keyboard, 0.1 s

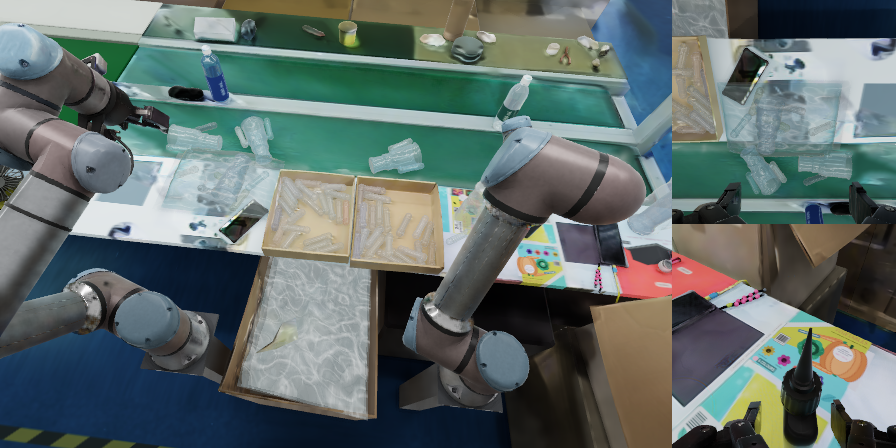R 637 939 578, 34 74 -58, -86 0 -50, 59. L -408 582 588, 6 89 45, -99 1 12, 87. Camera 1003, 2 86 51, 100 -2 0

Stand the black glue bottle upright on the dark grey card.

R> f1 s1 x3
